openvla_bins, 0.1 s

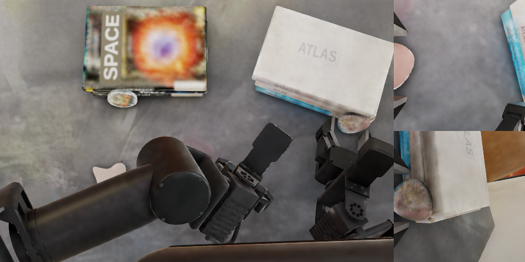R 277 -1 906, 26 -70 66, 92 38 4, 62. L 86 91 893, 21 -6 98, 79 60 -13, 75. Camera 911, 0 -22 -98

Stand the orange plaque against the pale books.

127 129 127 128 128 128 147 128 128 129 128 128 128 177
